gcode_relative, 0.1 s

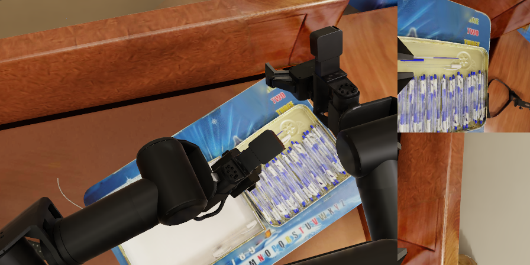R 457 -218 187, 80 12 -59, 15 -99 -1, 107. L 258 -96 117, 23 -51 -83, -91 -41 0, 16. Camera 163 43 934, 22 -5 -97, -21 -98 0

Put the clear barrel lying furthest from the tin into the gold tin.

T2 G91 G1 X-1.3 Y2.7 Z0.8 A0.0 B0.0 C0.0 S14.7
